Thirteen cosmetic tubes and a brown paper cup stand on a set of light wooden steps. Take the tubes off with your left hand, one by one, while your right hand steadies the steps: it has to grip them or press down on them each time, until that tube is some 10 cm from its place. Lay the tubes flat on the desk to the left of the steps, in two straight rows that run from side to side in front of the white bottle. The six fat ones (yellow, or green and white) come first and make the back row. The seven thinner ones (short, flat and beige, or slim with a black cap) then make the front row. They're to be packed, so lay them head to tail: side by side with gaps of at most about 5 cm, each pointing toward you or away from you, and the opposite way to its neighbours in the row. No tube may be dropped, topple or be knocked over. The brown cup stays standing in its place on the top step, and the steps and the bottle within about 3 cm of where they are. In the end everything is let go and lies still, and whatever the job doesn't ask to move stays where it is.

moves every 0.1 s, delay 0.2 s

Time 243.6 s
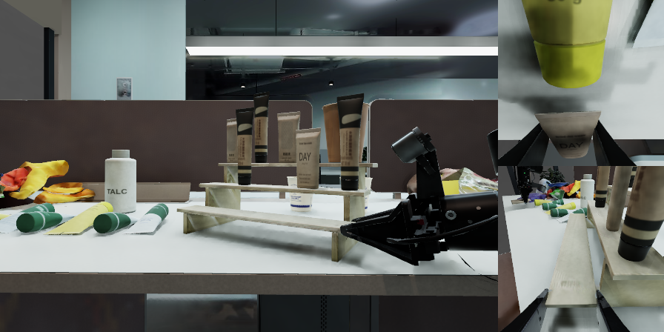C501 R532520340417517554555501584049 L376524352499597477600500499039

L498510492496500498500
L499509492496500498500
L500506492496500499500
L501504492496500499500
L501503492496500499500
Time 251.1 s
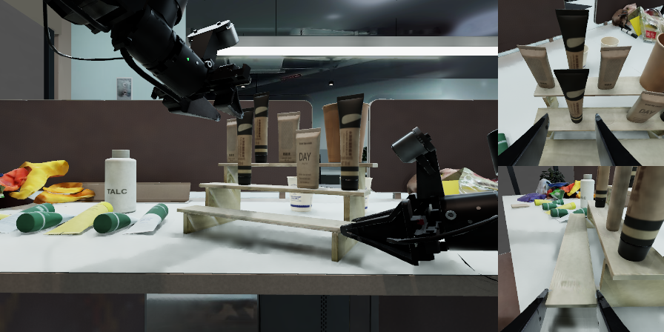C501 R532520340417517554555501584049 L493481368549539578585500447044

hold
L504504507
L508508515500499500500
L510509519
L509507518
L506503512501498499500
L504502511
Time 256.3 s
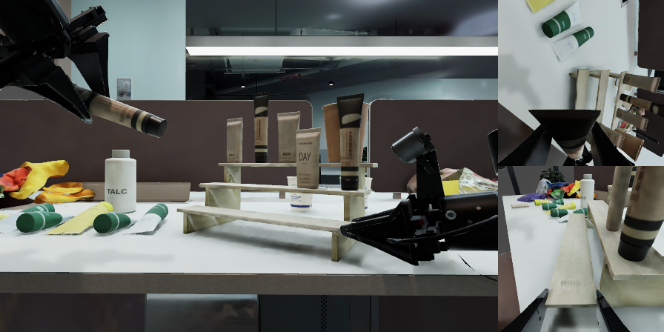C501 R532520340417517554555501584049 L453485340520570568526429565034

L478516498491483488500
L479516499491483488500
L479516500491483488500
L478517500491483488500
L478517500491483488500
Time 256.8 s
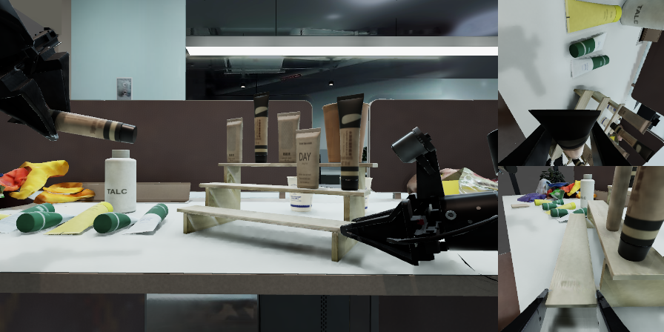C501 R532520340417517554555501584049 L441490340514575564493436577034

L479517500492483489500
L480517500492483489500
L479516500492482489500
L479516500492482488500
L479516499492482489500
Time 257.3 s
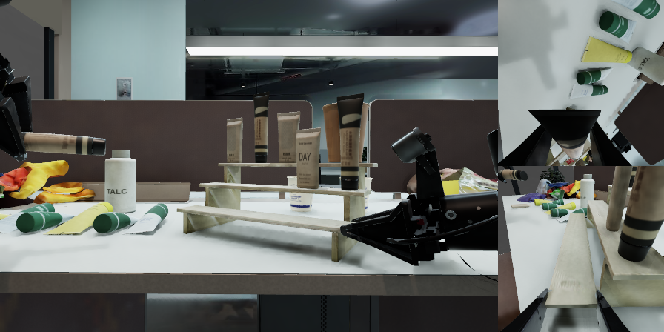C501 R532520340417517554555501584049 L429497341509581558462449577034

L480516500493482489500
L479515500493481489500
L479514501493481489500
L479514502494481490500
L480514501494481490500
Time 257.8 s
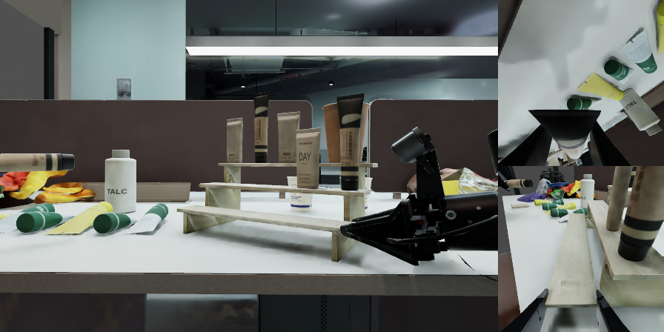C501 R532520340417517554555501584049 L418504341506585552433465565034

L480514501494481490500
L479513502494480490500
L479513502494480490500
L480514501495480491500
L480514500495480491500
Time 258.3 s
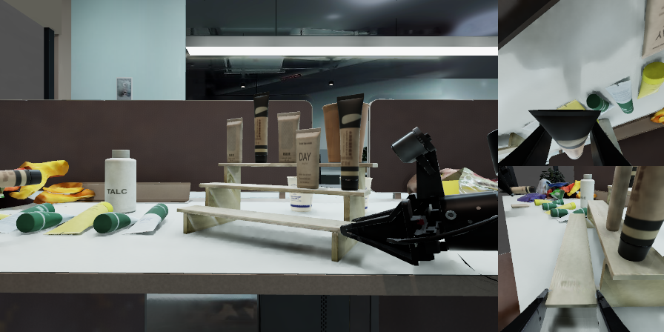C501 R532520340417517554555501584049 L408509342503589545414480546034

L480514501495480491500
L478516502495480491500
L480518501495482492500
L487514500497487494500
L492512500498492496500
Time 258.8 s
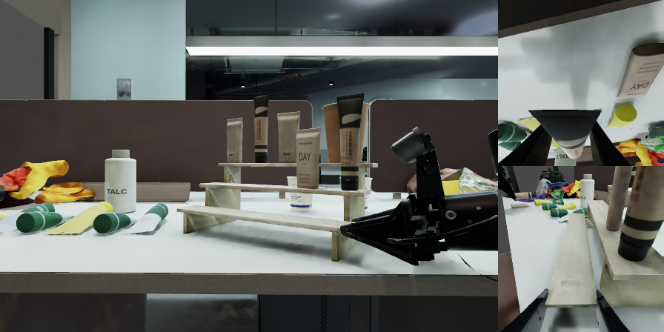C501 R532520340417517554555501584049 L395517342500593538401494514034

L494513500499495497500
L494514500499496497500
L496513499499497497500
L499511498498497497500
L500510498499498498500
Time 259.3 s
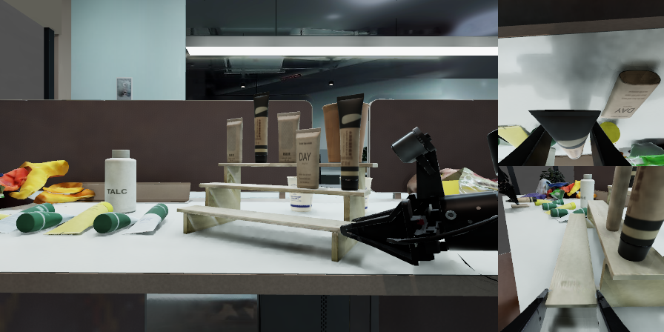C501 R532520340417517554555501584049 L390522343499593536400498503034

L500510498
L499510498
L500510498
L501509498
L502506498
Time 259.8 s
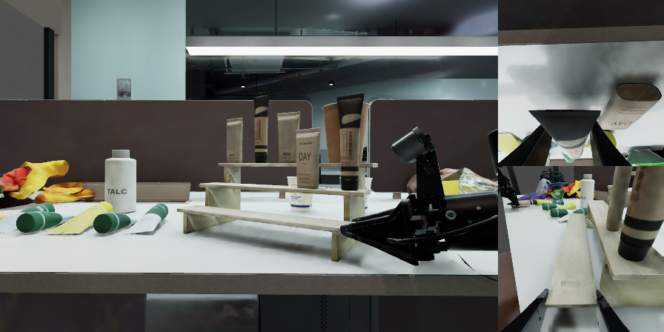C501 R532520340417517554555501584049 L388525343499593536400499501034

L503504498
L504504497
L504504497
L504503497
L502502498
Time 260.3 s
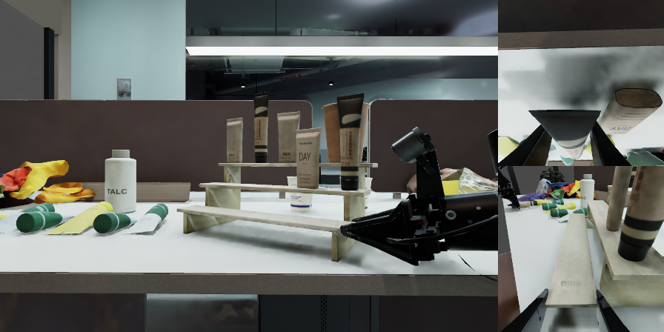C501 R532520340417517554555501584049 L388527343499593536400499500034

L502502498
L501502498
hold
hold
hold
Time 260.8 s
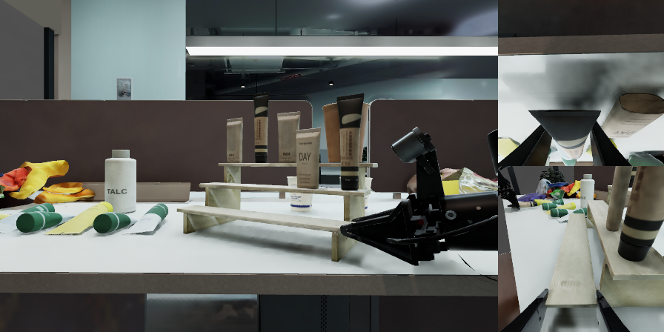C501 R532520340417517554555501584049 L389527343500593535400500501034

hold
L500500500500500500514
L500499500500500500511
L500499500500500500506
hold
L501490500
L503480500
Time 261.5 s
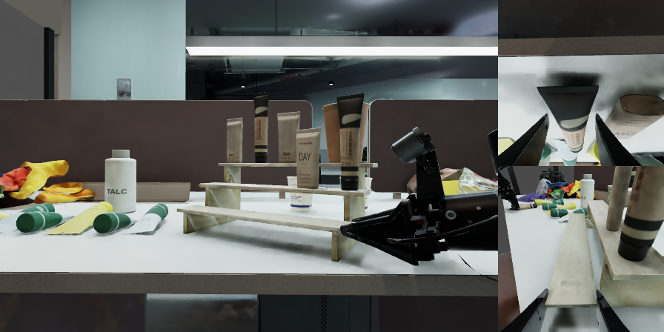C501 R532520340417517554555501584049 L389527343501594535400500501044

L510473500502506502500
L518472499503512504500
L524479498503517505506
L525485497504520506506
L525490496505521507500
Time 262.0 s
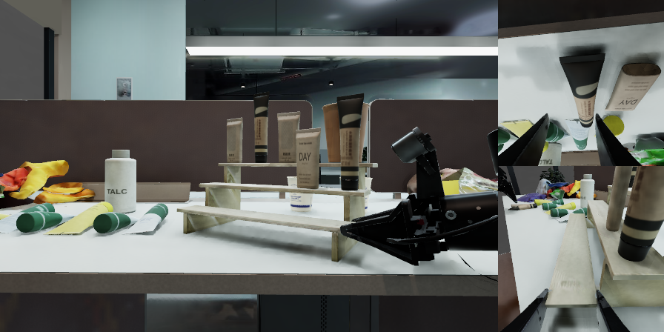C501 R532520340417517554555501584049 L393518342501593538401497510045

L525490497506521508500
L525489499506521508500
L525488500507520508500
L524488499507520508500
L524489499507520509500
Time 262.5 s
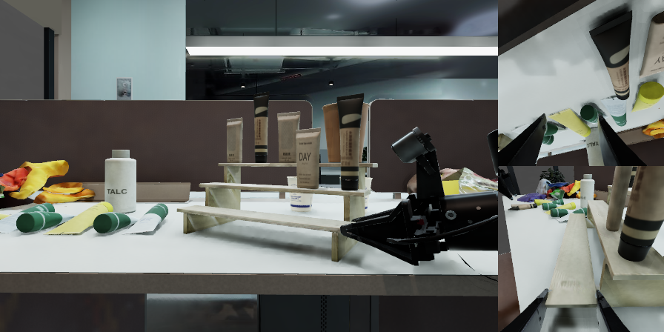C501 R532520340417517554555501584049 L406512340505590544410485541049

L524489499507520509500
L524489499507520509500
L523488499508520510500
L523488499508520510500
L523488500508519510500
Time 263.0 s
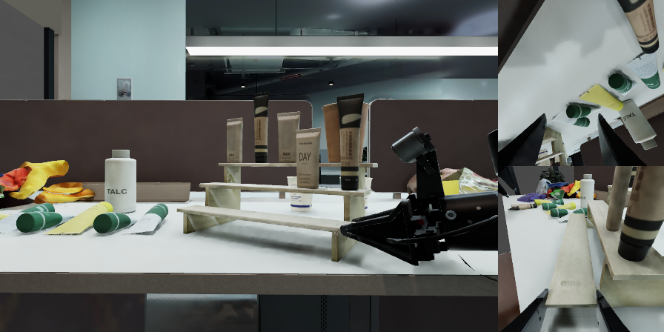C501 R532520340417517554555501584049 L418507339510586551431470565049

L523489500508519510500
L523489500509518511500
L523488499509518511500
L523488500510518511500
L523488500510518511500
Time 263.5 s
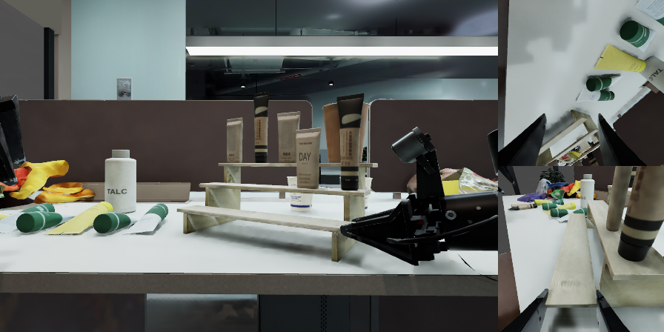C501 R532520340417517554555501584049 L431502338516581557460453579049

L523488500510518511500
L523487500510517511500
L523488500511517511500
L523488501511517511500
L523487501511517511500
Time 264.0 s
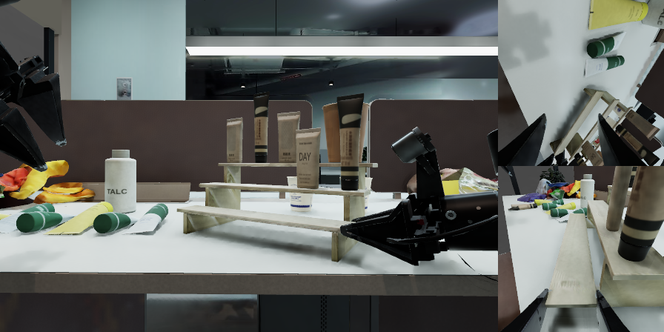C501 R532520340417517554555501584049 L443497336522576561493438578049

L524486501512516512500
L524484502513516512500
L524483502513516511500
L524483502514516511500
L525483502514516511500
